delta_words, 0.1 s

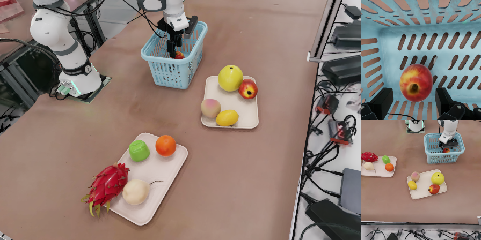R -93 658 1019, -7 99 15, -37 12 -92, 67. Camera 732, -8 75 65, 99 11 0

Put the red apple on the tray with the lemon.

R left 1 down 11 tipaway 0
